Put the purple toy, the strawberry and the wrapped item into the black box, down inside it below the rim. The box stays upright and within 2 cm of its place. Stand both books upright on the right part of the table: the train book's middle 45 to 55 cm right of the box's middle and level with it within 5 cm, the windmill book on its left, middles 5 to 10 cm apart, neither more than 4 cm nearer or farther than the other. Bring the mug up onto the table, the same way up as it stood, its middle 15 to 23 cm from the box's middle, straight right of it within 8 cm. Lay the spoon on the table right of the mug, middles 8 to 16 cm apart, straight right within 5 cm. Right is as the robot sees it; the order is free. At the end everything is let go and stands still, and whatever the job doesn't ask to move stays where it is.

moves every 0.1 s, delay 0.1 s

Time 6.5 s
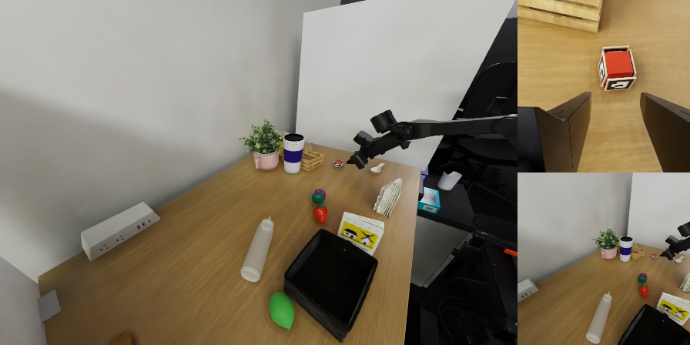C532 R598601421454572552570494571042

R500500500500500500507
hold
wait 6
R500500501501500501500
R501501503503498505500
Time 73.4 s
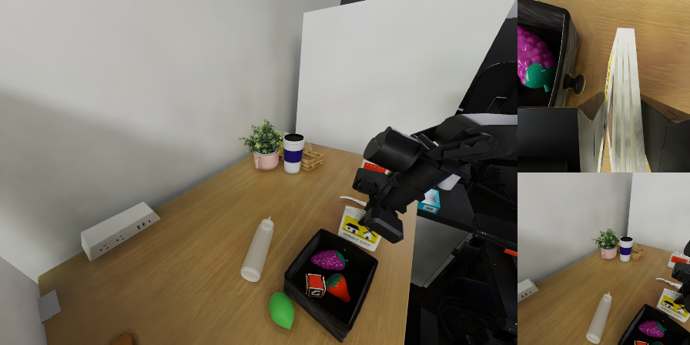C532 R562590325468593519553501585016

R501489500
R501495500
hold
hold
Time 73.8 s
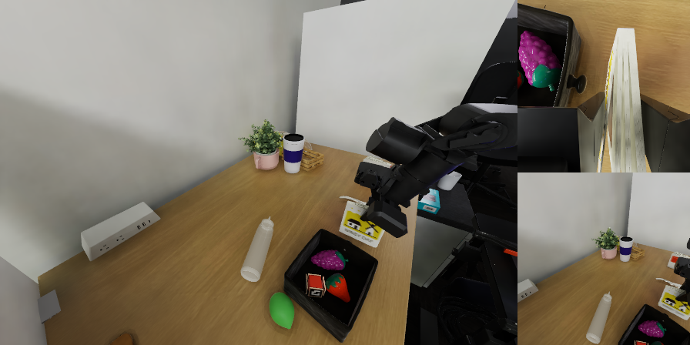C532 R563586325468593519553501585016

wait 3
R503500509500502500500
R513500533500506500500
R530501563500512500500
R547502586501516500500
R562503594501519500500
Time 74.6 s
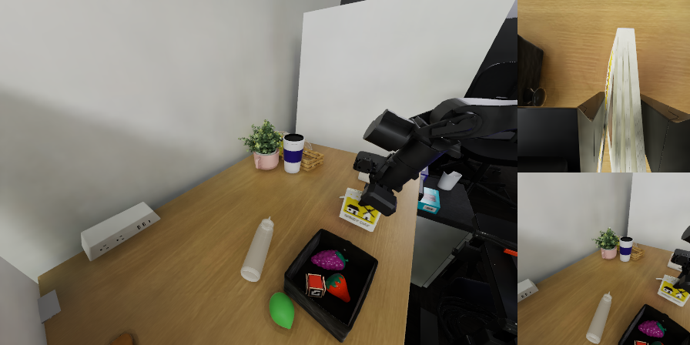C532 R570586342470593522562501578016

R572502592500520500500
R573502579500518500500
R564502560500514499500
R541502535500508499500
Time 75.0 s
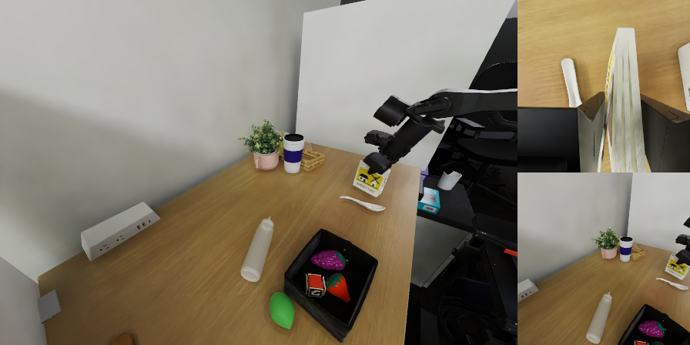C532 R593586375476593530579501561016

R516501514500504500500
R502501502
hold
hold
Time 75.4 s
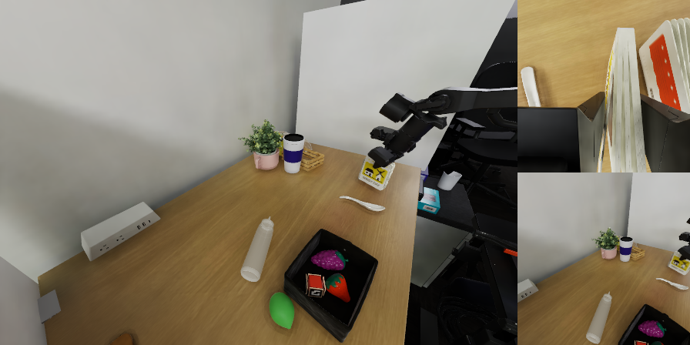C532 R603587384479593531583500556016

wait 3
R500507500
R500512500
R500516500
R500515500
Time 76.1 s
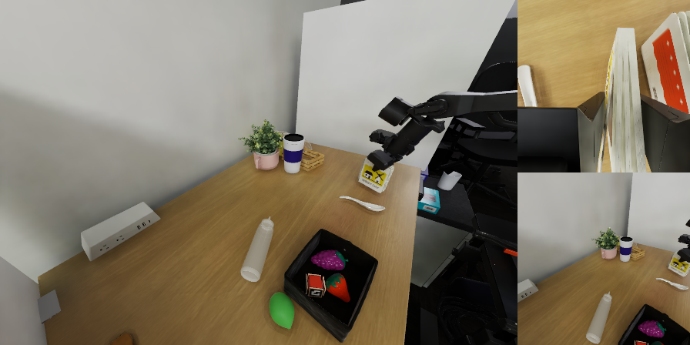C532 R603590384479593531583500556016

R500510500
R500507500
R500506500
R499503500500499500519
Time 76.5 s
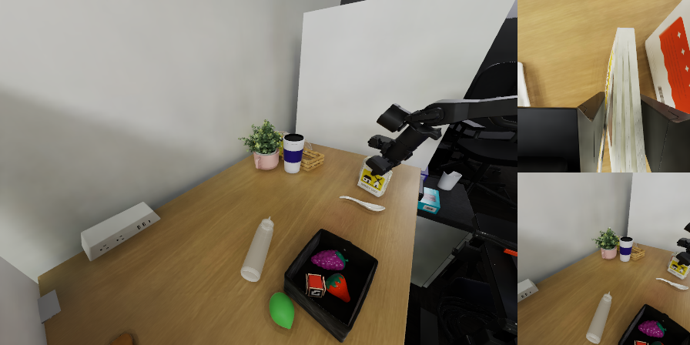C532 R603594383479593531583500556016

R500501500500500500519
R500500500500500500512
hold
hold
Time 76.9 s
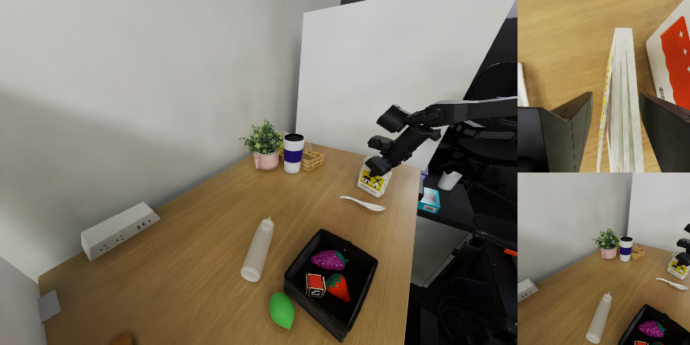C532 R603595384479593531583500556034

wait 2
R501495498
R502489496
R503487495
R503486495
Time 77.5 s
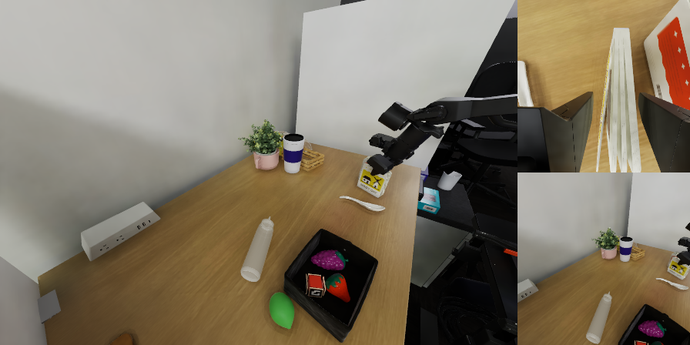C532 R603593383479593531583500556033

R503486495
R504486494
R502491497
R502492497499500500540
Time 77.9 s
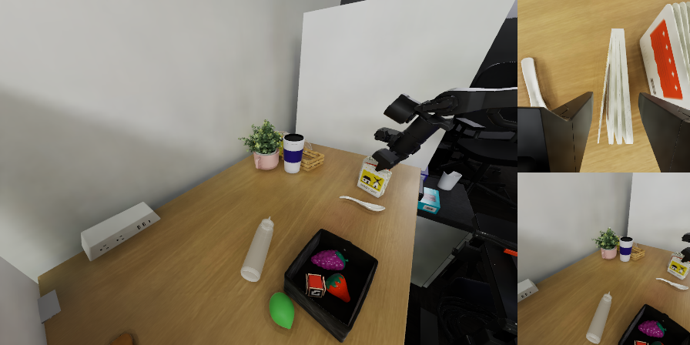C532 R605586381479593531583500556033

R503489496500500500540
R503492497500500500539
R501497499500500500517
R500501500500500500505
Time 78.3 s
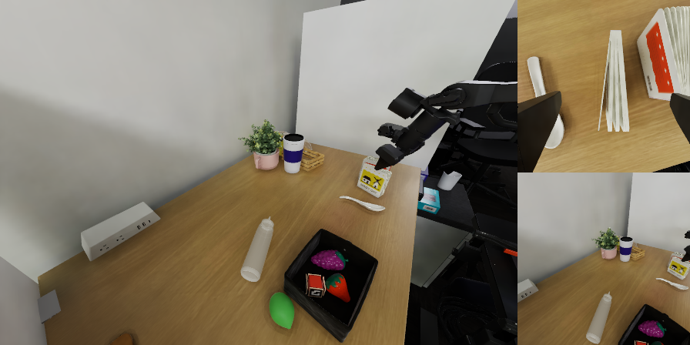C532 R605583380479593531583500556084

hold
hold
hold
hold
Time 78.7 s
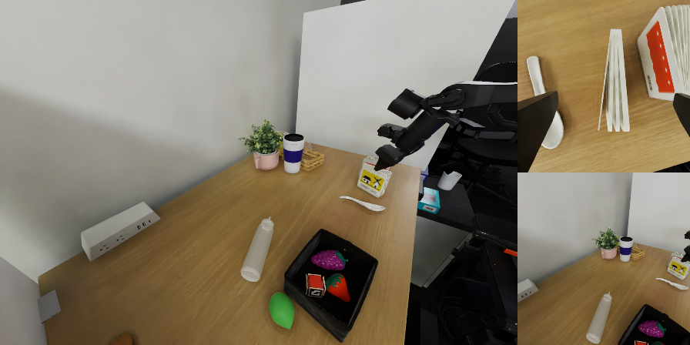C532 R605583380479593531583500556086

R497499497500499500500
R488498487500496500500
R475496472500491501500
R464494457501486501500
R456493442502482501500
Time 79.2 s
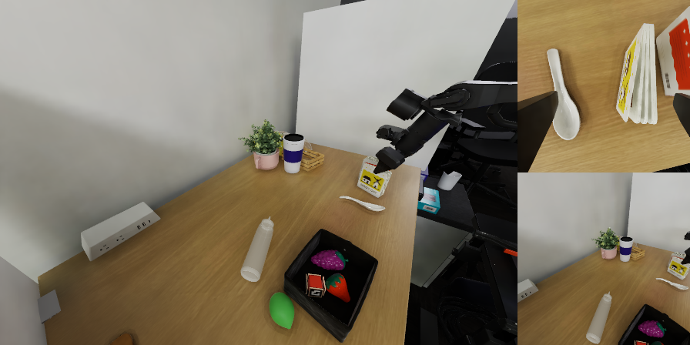C532 R599582372476592530578501562086

R453492428502479501500
R455492416502476502500
R460492405502473503500
R467493397502472503500
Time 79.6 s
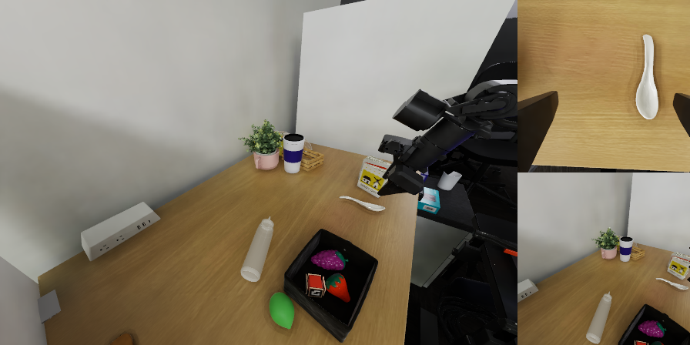C532 R582579341465591523556501583086

R478495392501471503500
R489496389501470503500
R501498391501470503500
R512500395501470503500
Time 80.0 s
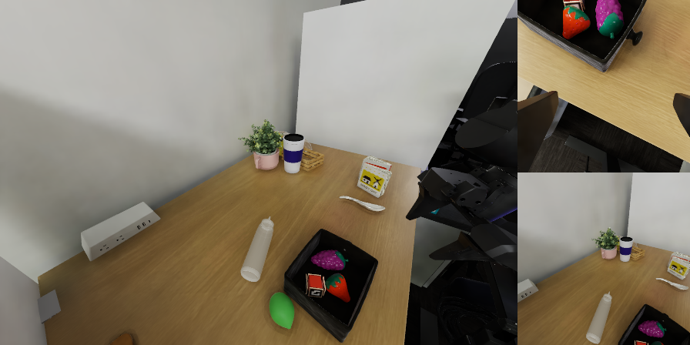C532 R576576303456589509523501597086

R521501402500471503500
R529502412500473503500
R534503424500475503500
R535505436500477503500
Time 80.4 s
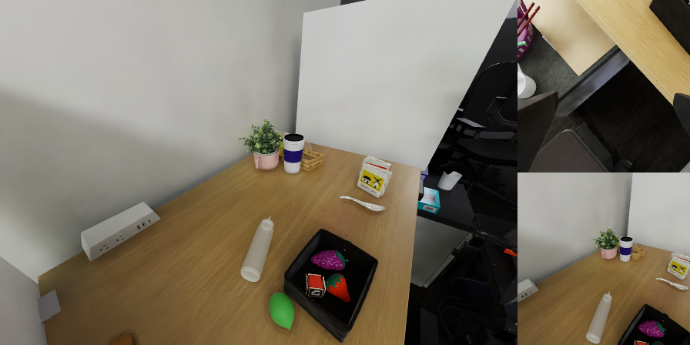C532 R587576260452587489479501598086

R533505447500480502500
R529504459500484502500
R523503472500489501500
R514502484500493501500
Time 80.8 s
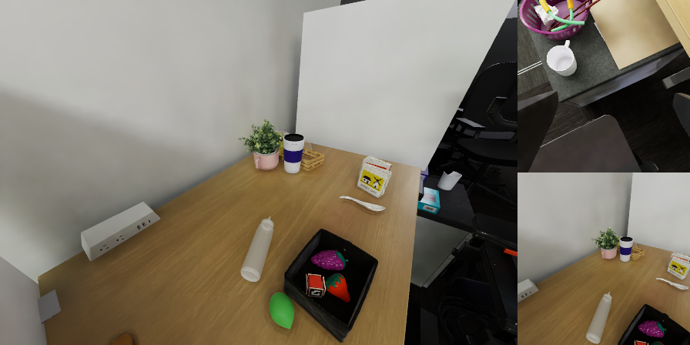C532 R600577241454585476455500589086

R505501494
hold
hold
hold
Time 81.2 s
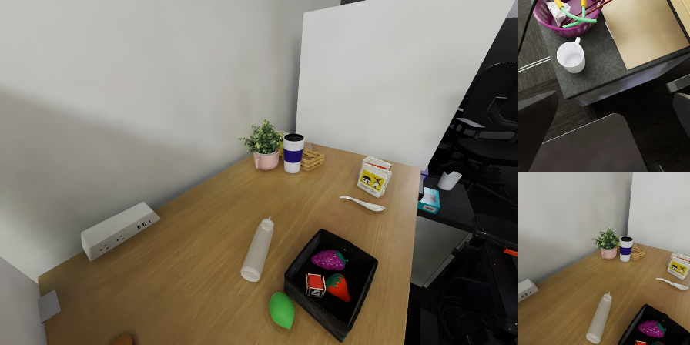C532 R603578238454585474451500587086

hold
R498502498
R493508493499498500500
R485517486499496501500
R478526478499493502500
R474535473499492502500
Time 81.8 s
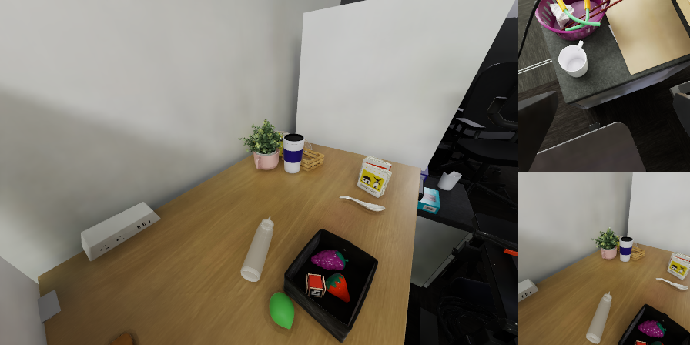C532 R599582235454584472448501585086

R473542470498490502500
R475549468498489502500
R479554467498489503500
R482557467497489504500
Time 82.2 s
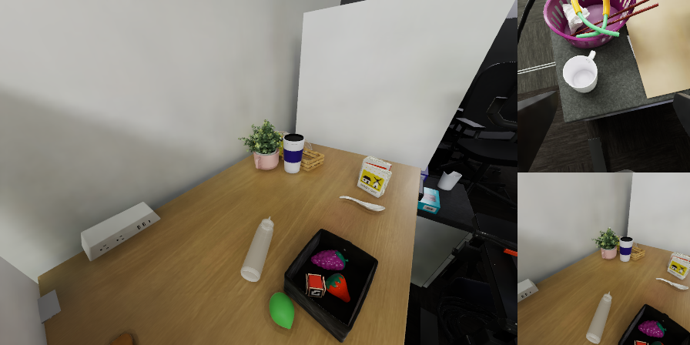C532 R589600222457582463436501577086

R489559471498488503500
R494557474498488503500
R499554478498490503500
R503548482498491502500
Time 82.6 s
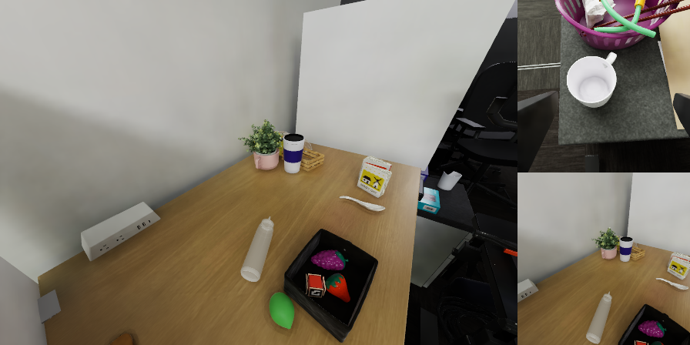C532 R586624211460579454425501566086

R506539487499492502500
R505529491499494502500
R503517495499497501500
R501506498
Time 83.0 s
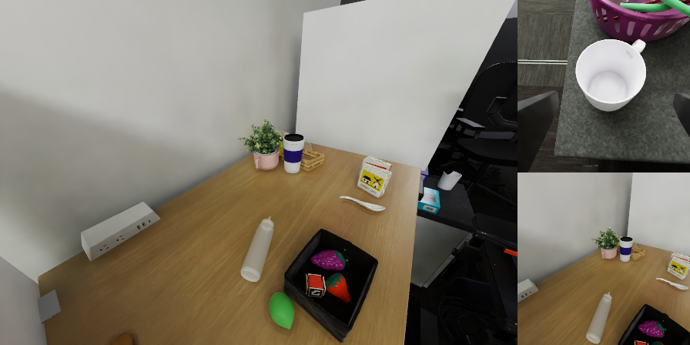C532 R588638206463577448419500559086

hold
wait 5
R497504497
R495510494
R494512492500501500500
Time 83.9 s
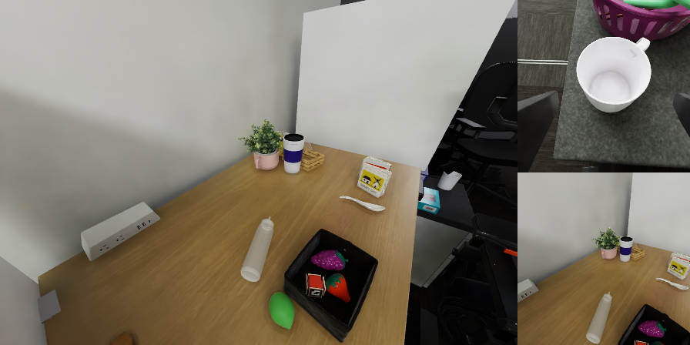C532 R588640205463577448419500558086

R494511493
R493511492
R494509494
R495509494500501500500
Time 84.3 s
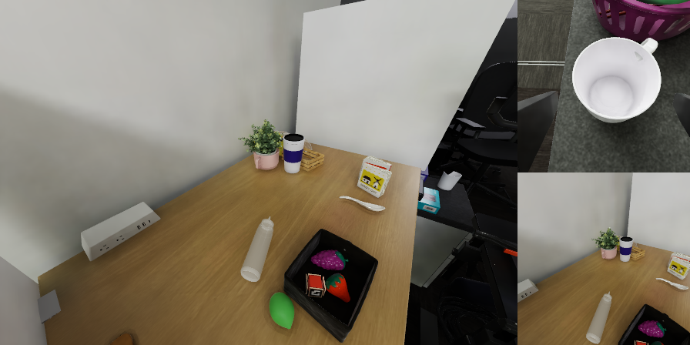C532 R586645202463577448419500559086

R495511494
R494511493
R494510494500501501500
R495509495
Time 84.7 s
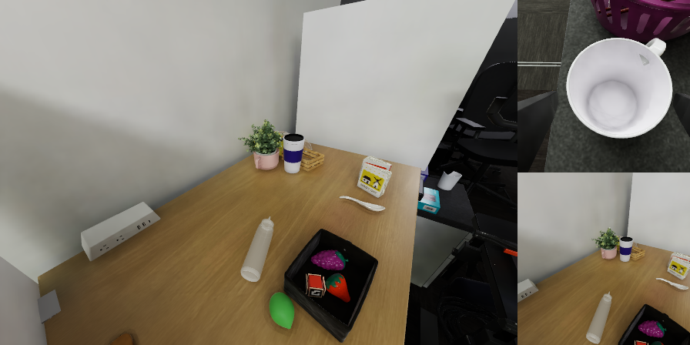C532 R584649200462577448420500560086

R495508496
R496507495
R497506496
R497506496
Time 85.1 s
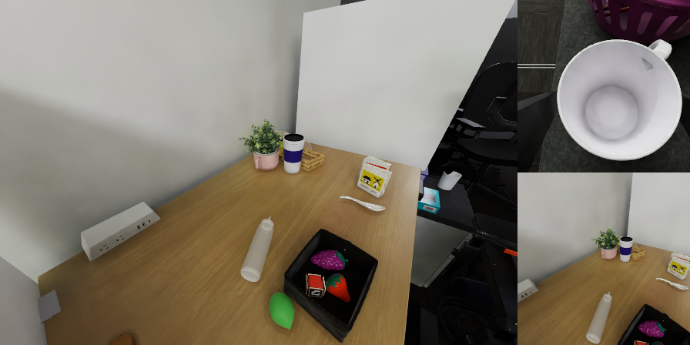C532 R583652198461576449420500560086

R497503498
R499501499500501500492
R500500500500501500492
R500500500500501500485
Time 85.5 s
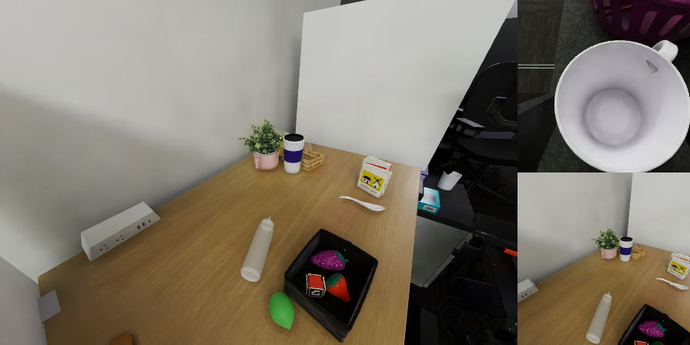C532 R582653197461576449420500561078

R500500501500500499485
R501501501500500499485
R500500500500500500485
R500501500500500500485
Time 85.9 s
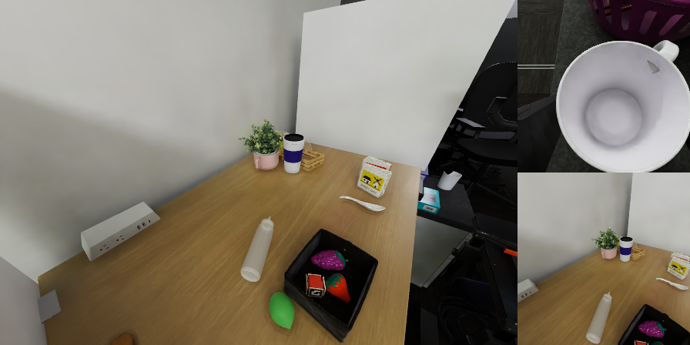C532 R582653197461577449421500561068

R500501500500500500492
R500500500500500500492
R501494501500500500492
R500488500
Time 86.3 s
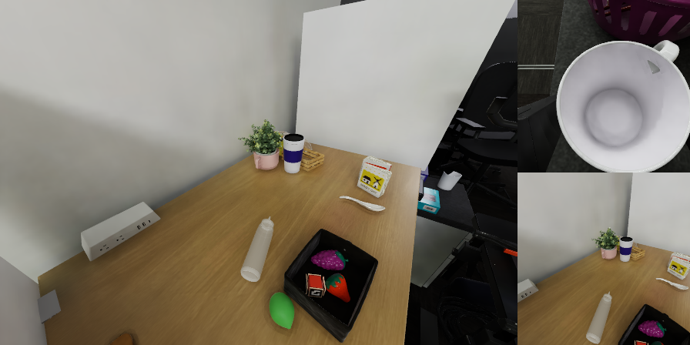C532 R582653197461576449421500561068

R500485500
R500484500
R500490500
R500496500
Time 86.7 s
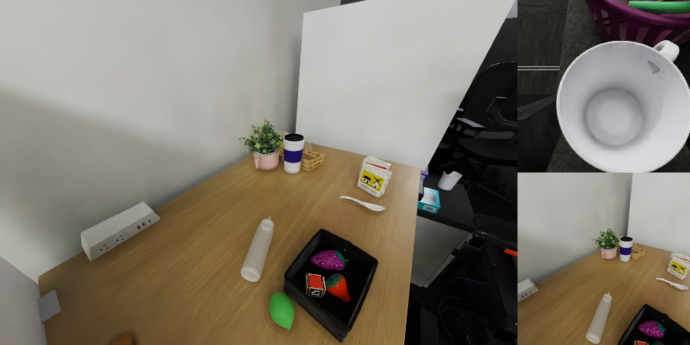C532 R582648197461577449421500561068

hold
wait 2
R497496504500501500490
R488484514500504500490
R479470530500508500490
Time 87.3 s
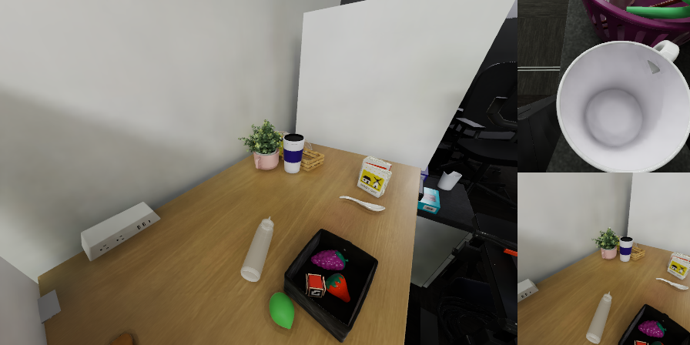C532 R581646198461577449421500562068

R472456546500511500490
R470445561500514500490
R473437575500517500490
R482433585500519500490
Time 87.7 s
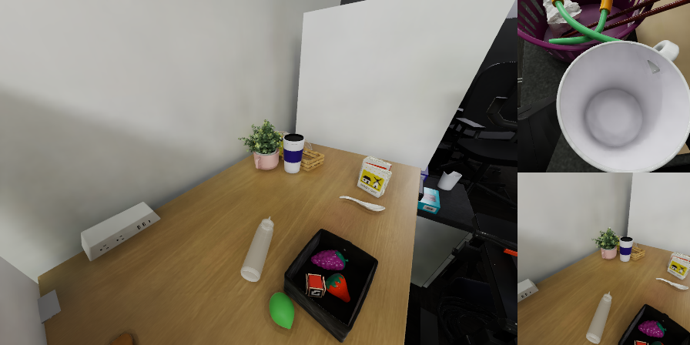C532 R569627217453577457433500574068

R494430591500520500490
R506431594500520500490
R519435590500520499490
R529441584500519499490
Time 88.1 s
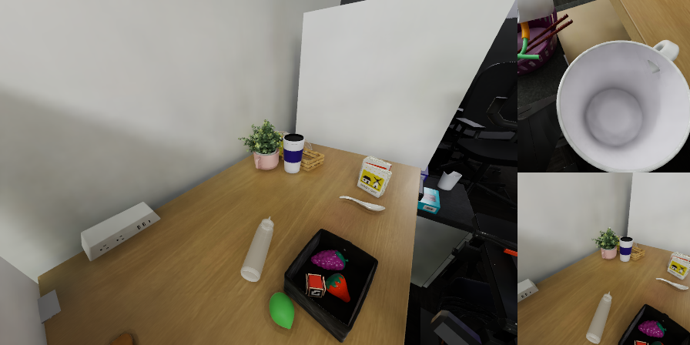C532 R565599253442576471456500590068

R536449572500518500490
R539459560500516500490
R537468545500513499490
R530477532500510499490
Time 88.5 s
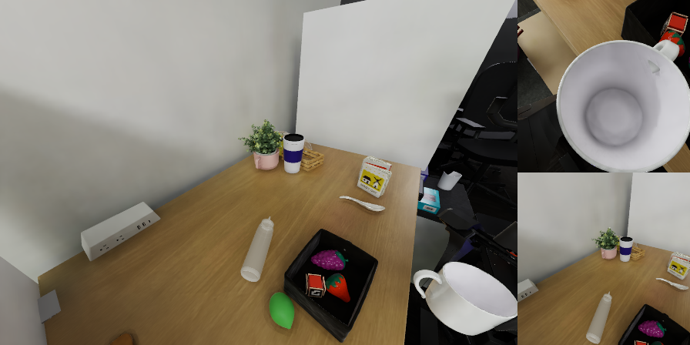C532 R578579281437577486479500598068

R518486517500506500490
R507495507
R502499501
hold
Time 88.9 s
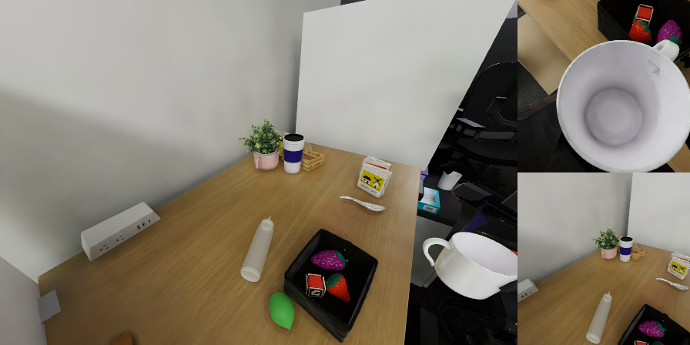C532 R584574287437577491486500599068

hold
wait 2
R496502507500502500490
R486506524500508500490
R475514547500516500490
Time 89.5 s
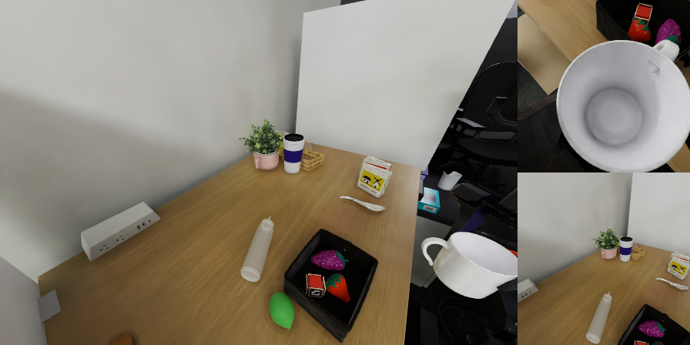C532 R583575289437577492488501599068

R469522567500523500490
R471530581500527500490
R477534585500527501490
R485534581500525501490
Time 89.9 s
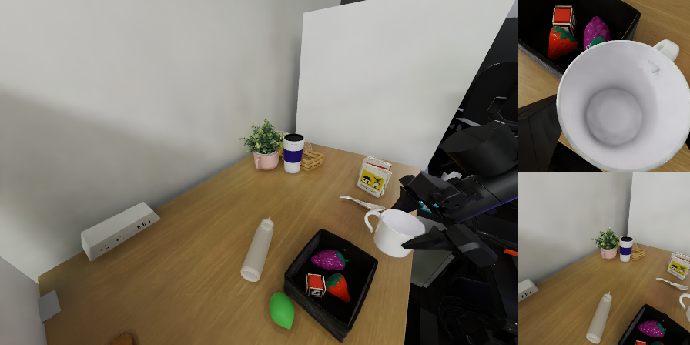C532 R571585316438577512519500598068

R493530566500520501490
R498520542500513501490
R499508517500505501490
R499501504
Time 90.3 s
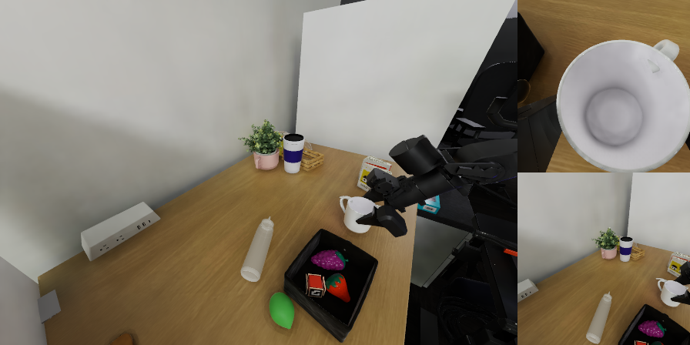C532 R568596338442577527543500590068

hold
hold
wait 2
R500506500
R500512500
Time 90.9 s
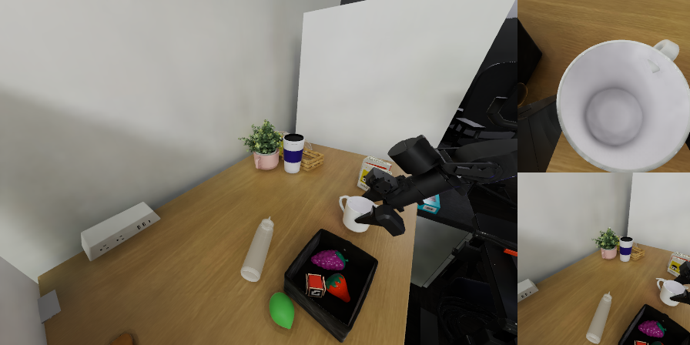C532 R567596339442576528543500590068

R500513499
R500509500
R500506500
R500504500500500500519
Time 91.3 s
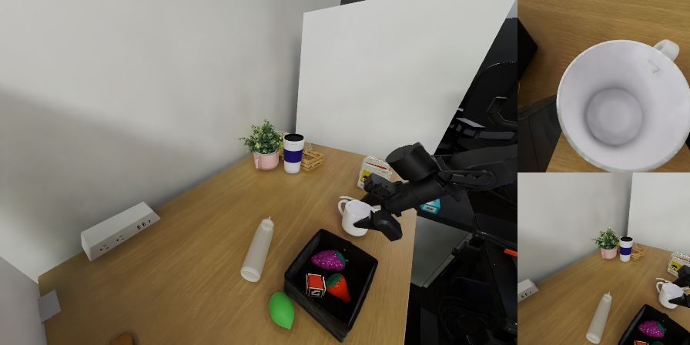C532 R567600339442576527543500590068

R500502499500500500519
R500500500500500500514
hold
hold
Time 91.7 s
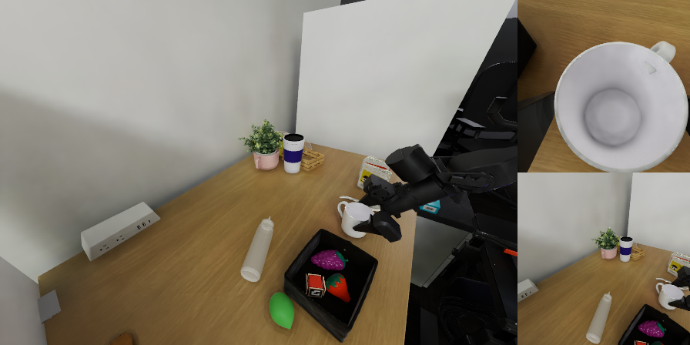C532 R567601339441576527543500590086

hold
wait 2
R504496497
R507491496
R509489495
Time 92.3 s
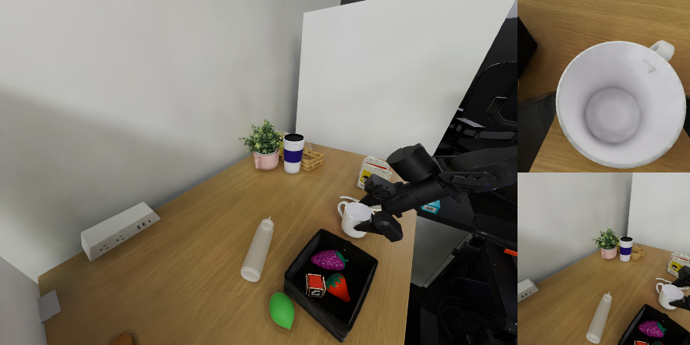C532 R568600338442576527543500590085

R509489495
R509489495
R509489495
R509489495
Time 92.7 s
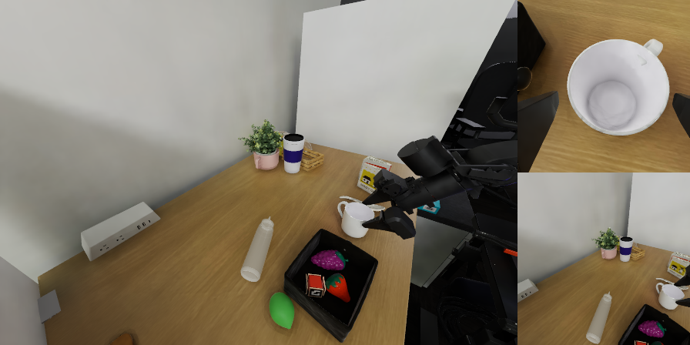C532 R571596336441576527543500590085

R506494497
R506494497
R508492496
R510489496
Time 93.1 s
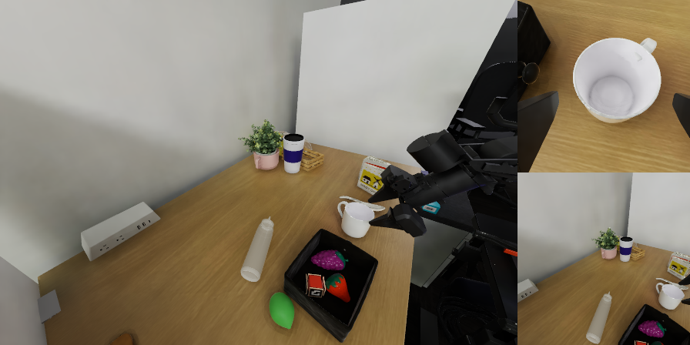C532 R574591335441576527543500590085

R509489495
R510489496
R509489495
R509489495
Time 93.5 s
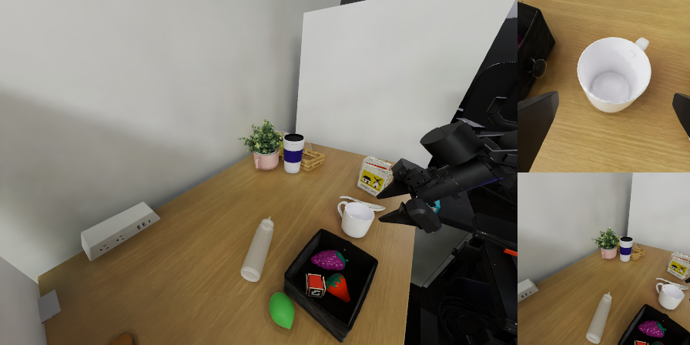C532 R578587333441576527543500590085

R506494497
R502498499
hold
hold
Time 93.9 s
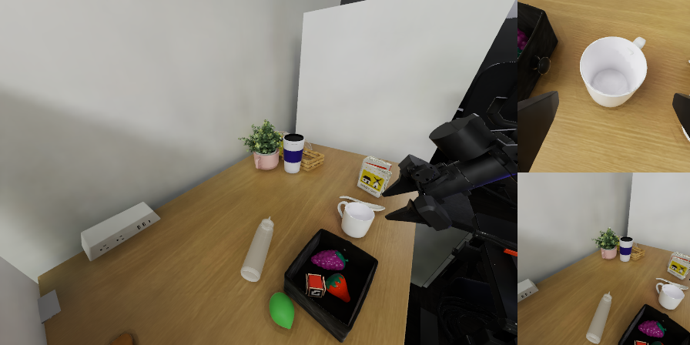C532 R580584332441576528543500590085

hold
hold
hold
hold
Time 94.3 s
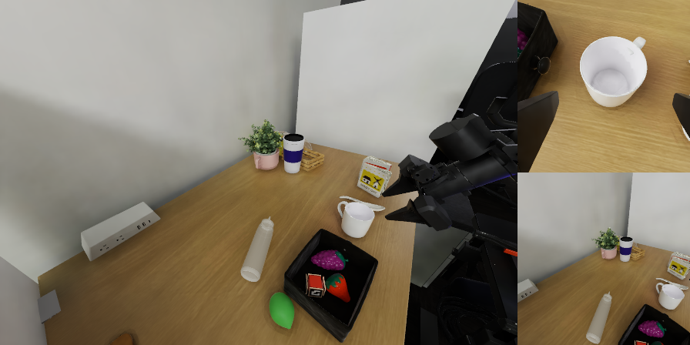C532 R580584332441576527543500590085

hold
hold
hold
hold
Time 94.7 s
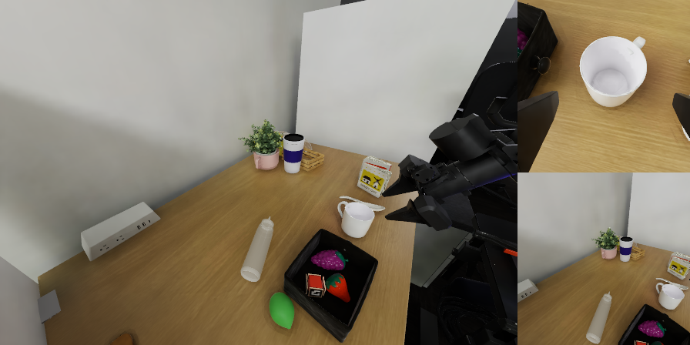C532 R580584332441576527543500590085

hold
hold
hold
hold
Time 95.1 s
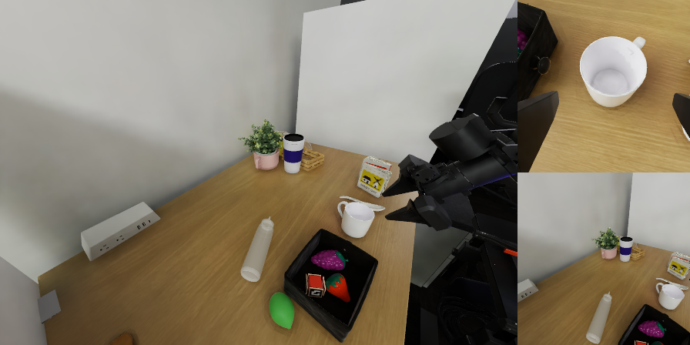C532 R580584332441576527543500590085

done
